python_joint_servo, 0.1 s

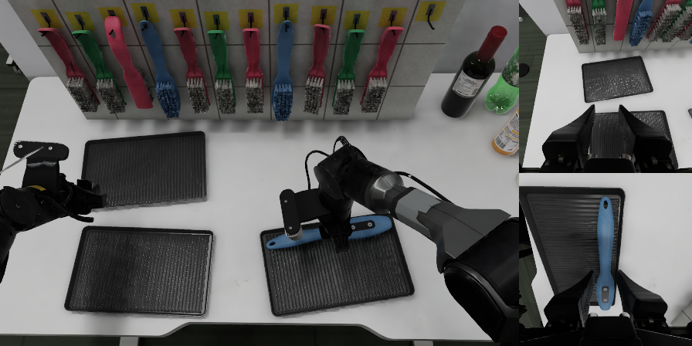R joints 38 114 -72 -3 55 -63, 292 -94 64, -2 -1 -100, 99 17 -2, 38. L joints 13 73 -40 -21 29 31, 310 336 169, 56 -4 -83, -7 -100 1, 38. Camera -6 -2 853, 46 4 -89, 3 -100 -3
right.servo_j([0.665, 1.997, -1.264, -0.051, 0.962, -1.092])
right.gripper.move(0.038)
left.servo_j([0.225, 1.268, -0.696, -0.364, 0.501, 0.549])
left.gripper.move(0.038)

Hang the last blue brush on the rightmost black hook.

right.servo_j([0.675, 2.026, -1.257, -0.047, 0.927, -1.079])
